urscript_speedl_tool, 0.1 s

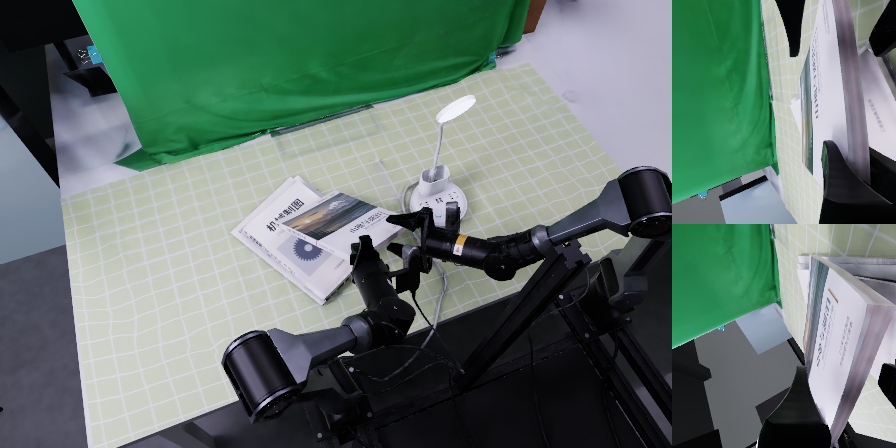R 119 898 516, -86 30 42, 9 89 -46, 62. L 44 878 463, -22 49 84, 8 87 -49, 13. Camera 1040, 0 86 51, 100 0 0

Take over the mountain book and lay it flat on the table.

speedl(in_tool([0.005, -0.011, 0.097, 0.02, -0.15, 0.07]), a=5) # right
rq_move(109) # right
speedl(in_tool([0.000, 0.002, -0.006, 0.00, 0.00, 0.00]), a=5) # left
rq_move(255) # left
